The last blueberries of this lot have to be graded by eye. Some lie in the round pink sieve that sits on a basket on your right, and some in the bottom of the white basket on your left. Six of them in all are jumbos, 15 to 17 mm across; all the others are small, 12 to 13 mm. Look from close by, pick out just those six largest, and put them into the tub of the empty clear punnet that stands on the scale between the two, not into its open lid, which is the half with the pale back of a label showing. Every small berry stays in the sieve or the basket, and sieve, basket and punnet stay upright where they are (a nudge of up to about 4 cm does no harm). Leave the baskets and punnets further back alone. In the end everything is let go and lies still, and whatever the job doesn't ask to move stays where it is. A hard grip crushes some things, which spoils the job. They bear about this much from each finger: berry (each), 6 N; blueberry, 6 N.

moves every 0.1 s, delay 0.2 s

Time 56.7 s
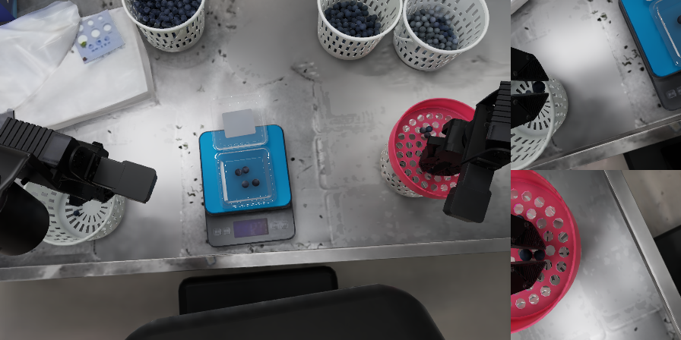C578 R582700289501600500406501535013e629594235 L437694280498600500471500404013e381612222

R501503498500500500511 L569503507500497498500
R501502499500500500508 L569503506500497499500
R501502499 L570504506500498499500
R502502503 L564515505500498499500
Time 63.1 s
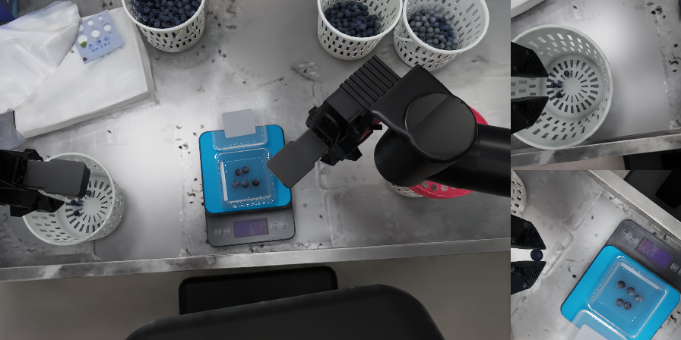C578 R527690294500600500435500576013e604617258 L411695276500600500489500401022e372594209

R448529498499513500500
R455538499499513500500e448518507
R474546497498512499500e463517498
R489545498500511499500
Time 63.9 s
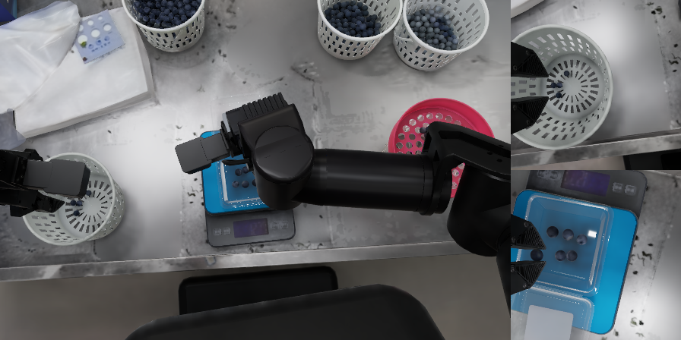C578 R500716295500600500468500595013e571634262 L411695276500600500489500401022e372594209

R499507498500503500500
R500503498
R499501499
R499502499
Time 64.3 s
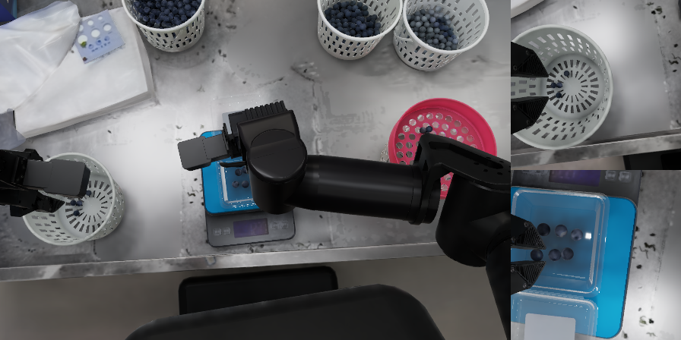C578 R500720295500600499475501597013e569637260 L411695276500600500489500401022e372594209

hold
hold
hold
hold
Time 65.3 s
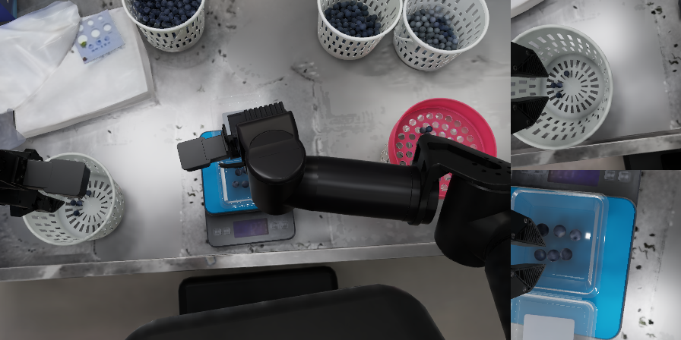C578 R500721294500600499475501597021e568637259 L411695276500600500489500401022e372594209

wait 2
R500496500
R500493500
R500482501
R501473501
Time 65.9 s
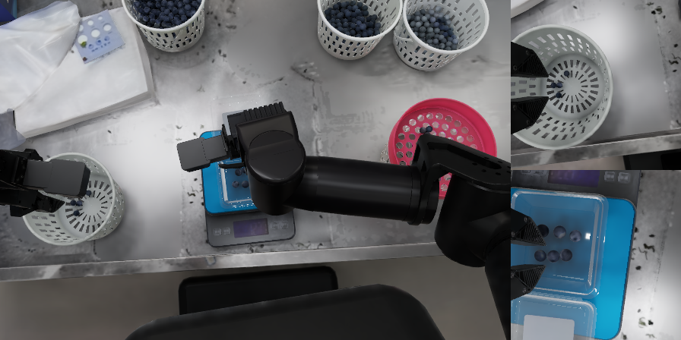C578 R500720294500600499475501597022e569637260 L411695276500600500489500401022e372594209

R501462503
R503454503
R513457507
R521464510
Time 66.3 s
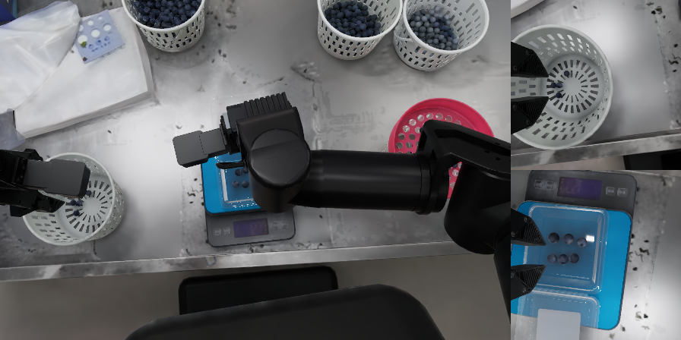C578 R500708293501600498476502597022e571632264 L411695276500600500489500401022e372594209

R523479509
R519488507
R511495503
R503497502
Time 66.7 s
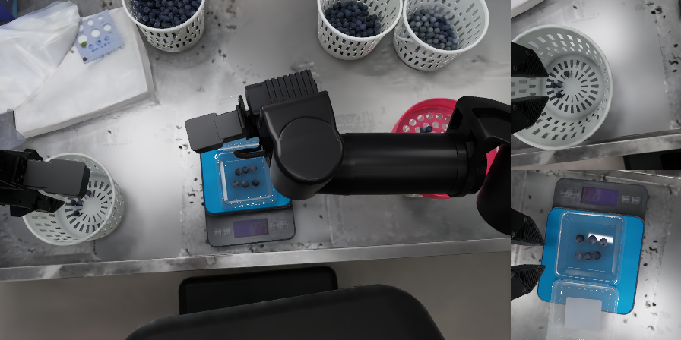C578 R508696296501600499475501597022e578626268 L411695276500600500489500401022e372594209

R499498500e501495503
hold
R500498501
hold
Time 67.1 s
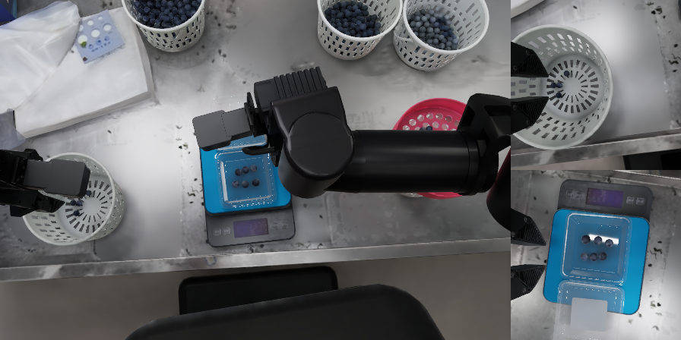C578 R509696296500600499475501597022e580624268 L411695276500600500489500401022e372594209

hold
hold
hold
hold
hold
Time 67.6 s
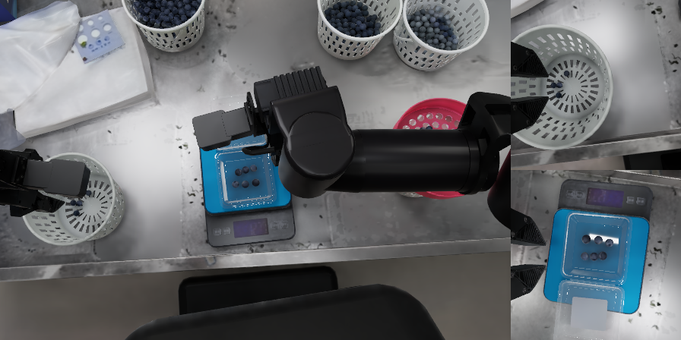C578 R509696296500600499475501597022e580624268 L411695276500600500489500401022e372594209

hold
hold
hold
hold
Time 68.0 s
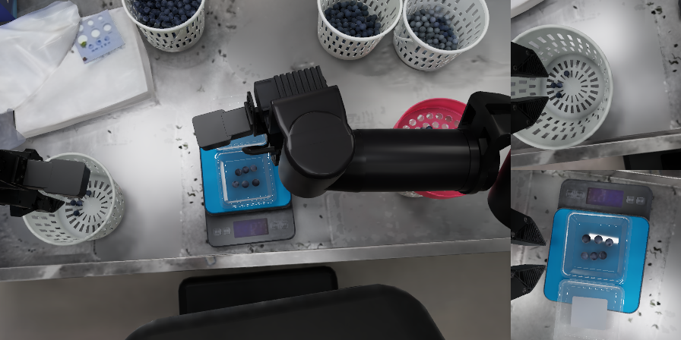C578 R509695297500600499475501597022e580624268 L411695276500600500489500401022e372594209

hold
hold
hold
hold
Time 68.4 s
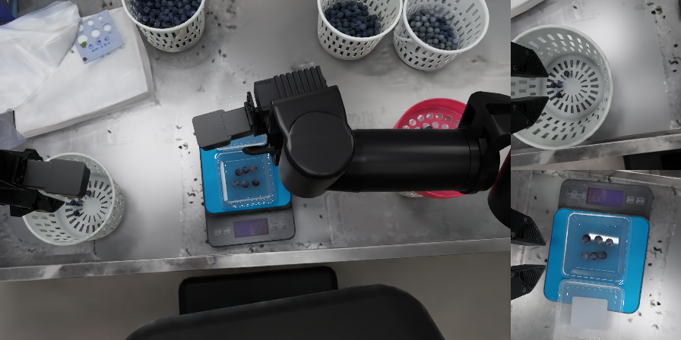C578 R509695297500600499475501597022e580624268 L411695276500600500489500401022e372594209

hold
hold
hold
hold
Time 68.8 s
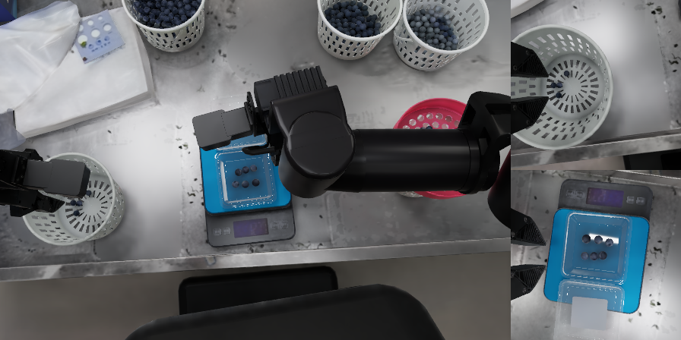C578 R509695297500600499475501597022e580624268 L411695276500600500489500401022e372594209

done
